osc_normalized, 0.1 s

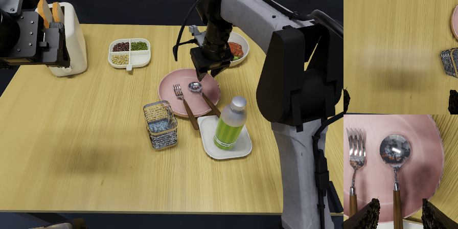R 459 -68 100, 10 5 -99, 35 -94 -1, 42. L 272 261 311, 44 0 -90, 4 -100 1, 94. Camera -23 28 572, 58 1 -81, 1 -100 0

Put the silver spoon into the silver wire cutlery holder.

[0.006, 0.005, -0.013, 0.000, 0.004, 0.004, 0.12, 0.000, 0.000, 0.000, 0.000, 0.000, 0.000, -1.00]
